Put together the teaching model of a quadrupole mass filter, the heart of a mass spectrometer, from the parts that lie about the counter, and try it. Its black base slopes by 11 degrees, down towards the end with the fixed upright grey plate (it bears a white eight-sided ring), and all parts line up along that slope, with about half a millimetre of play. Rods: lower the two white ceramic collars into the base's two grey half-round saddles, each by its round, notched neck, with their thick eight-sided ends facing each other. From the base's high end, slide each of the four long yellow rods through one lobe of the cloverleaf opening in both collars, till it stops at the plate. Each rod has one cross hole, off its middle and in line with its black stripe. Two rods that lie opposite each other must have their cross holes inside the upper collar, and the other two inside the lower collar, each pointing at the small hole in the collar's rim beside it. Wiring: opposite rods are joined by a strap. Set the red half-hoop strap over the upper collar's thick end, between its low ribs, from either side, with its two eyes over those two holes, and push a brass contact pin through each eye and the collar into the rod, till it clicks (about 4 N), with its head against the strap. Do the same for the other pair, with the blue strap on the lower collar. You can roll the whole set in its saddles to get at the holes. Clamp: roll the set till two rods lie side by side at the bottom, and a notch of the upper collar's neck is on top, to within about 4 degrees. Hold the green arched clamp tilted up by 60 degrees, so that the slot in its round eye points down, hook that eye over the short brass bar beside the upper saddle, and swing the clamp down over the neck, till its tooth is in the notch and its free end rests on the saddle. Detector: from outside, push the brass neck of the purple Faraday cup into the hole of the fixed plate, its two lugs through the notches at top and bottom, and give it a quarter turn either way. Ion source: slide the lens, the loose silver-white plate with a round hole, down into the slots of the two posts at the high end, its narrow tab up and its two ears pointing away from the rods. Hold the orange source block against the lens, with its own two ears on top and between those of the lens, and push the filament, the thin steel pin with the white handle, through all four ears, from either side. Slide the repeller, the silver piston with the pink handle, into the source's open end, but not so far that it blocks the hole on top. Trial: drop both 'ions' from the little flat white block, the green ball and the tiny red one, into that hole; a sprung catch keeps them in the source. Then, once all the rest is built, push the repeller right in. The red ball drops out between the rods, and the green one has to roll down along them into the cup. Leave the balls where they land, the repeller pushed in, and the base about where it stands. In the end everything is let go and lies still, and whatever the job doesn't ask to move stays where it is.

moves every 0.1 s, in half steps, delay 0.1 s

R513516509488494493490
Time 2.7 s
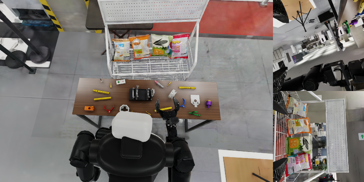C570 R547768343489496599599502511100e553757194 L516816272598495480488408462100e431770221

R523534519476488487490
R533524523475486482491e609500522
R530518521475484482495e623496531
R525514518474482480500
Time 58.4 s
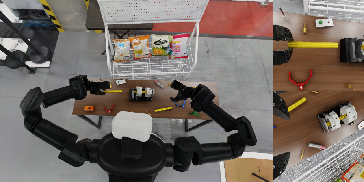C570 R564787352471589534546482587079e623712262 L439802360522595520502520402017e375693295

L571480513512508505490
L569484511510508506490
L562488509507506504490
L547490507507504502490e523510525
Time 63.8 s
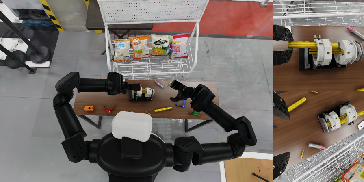C570 R564787352471589534546482587079e623712262 L483800365516594531493533406017e408699321

L508502500
L508502500
L508502500
L511502501
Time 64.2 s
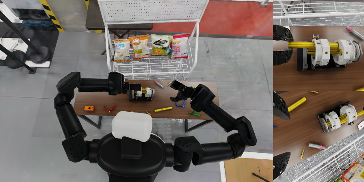C570 R564787352471589534546482587079e623712262 L484801365516594531493533406017e409699322

L513502501
L515502500
L515504500
L515504500
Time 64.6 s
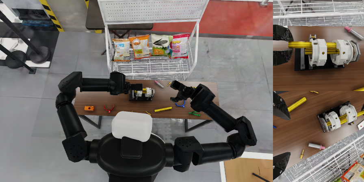C570 R564787352471589534546482587079e623712262 L487801365516594531493533406017e411700322

L515502500
L515502500
L515502500
L515504500
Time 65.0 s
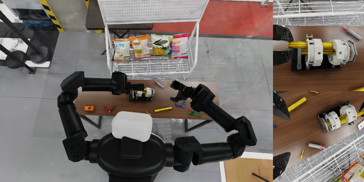C570 R564787352471589534546482587079e623712262 L489801365516594531493532406017e413701323

L515504500
L515502500
L515502500
L515504500
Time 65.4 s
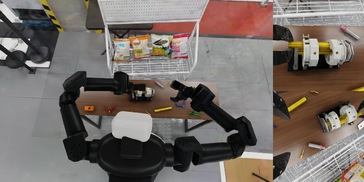C570 R564787352471589534546482587079e623712262 L492802365516594531493532406017e416701324

L515504500
L509502502
L504500501
hold
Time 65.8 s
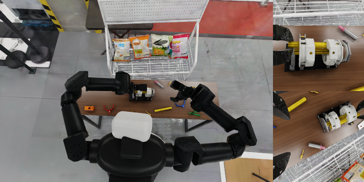C570 R564787352471589534546482587079e623712262 L494802365516594531493532406017e417702324

hold
L502500500502500500514
L502500500502500500510
L502500500500500500508
hold
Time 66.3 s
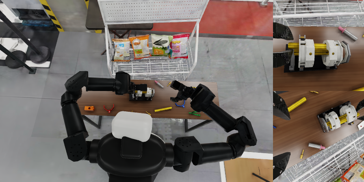C570 R564787352471589534546482587079e623712262 L494802365516593532494533406024e417702324

hold
hold
L495470487
L488438478
L507424461498506492500
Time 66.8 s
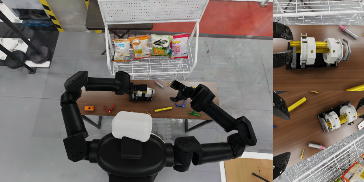C570 R564787352471589534546482587079e623712262 L493799363515594531494532405025e416701324

L525430442493512487500
L537468435490512486511
L544498446492510485511
L543520442491508488509
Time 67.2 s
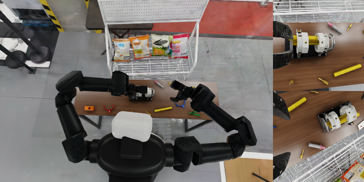C570 R564787352471589534546482587079e623712262 L498789352525594525490528405030e412696323

L527514460494504493500
L531518461492500492500
L544526456490498486500
L549534448488498485500
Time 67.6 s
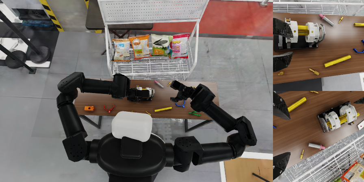C570 R564787352471589534546482587079e623712262 L506792344532593520490524403036e412701323

L530524464492498492500
L533526467492492492500e510550499
L543532464489486488500e514564497
L549544450484486485500
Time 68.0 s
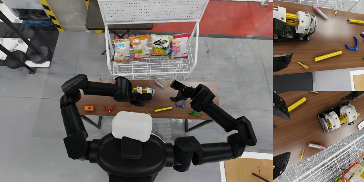C570 R564787352471589534546482587079e623712262 L513797337539591516496519402036e414709323

L531528467489492490500
L528532472488490493500
L539536476487484491500
L540544469487484491500
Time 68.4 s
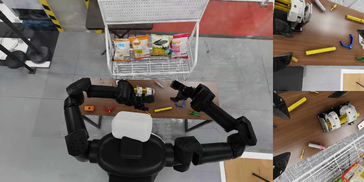C570 R564787352471589534546482587079e623712262 L521804331544589512506511401036e416719322

L525530477490490494500
L517526485493492496500
L519526495495494497500
L517528494495496497500
